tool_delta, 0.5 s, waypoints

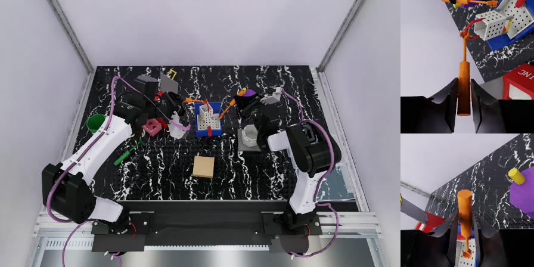R 149 812 642, -32 2 95, 65 73 20, 16. L -70 699 540, 73 55 42, -45 84 -32, 16. Camera 952, -1 86 51, 100 1 0

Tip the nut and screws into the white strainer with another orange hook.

R495491511502500500484 L500500500500500500484
